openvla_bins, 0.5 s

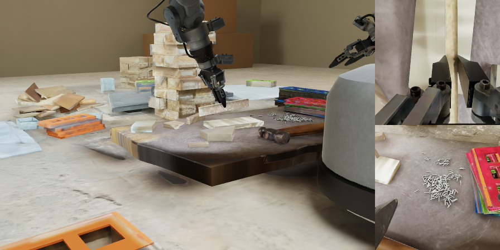R 448 -176 1084, -53 46 71, 73 -18 66, 101. L 107 -63 1093, 37 84 38, 48 17 -86, 11. Camera 260, -1 -97 -23

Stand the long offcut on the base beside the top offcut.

128 128 128 128 128 128 255 137 132 156 129 137 138 8
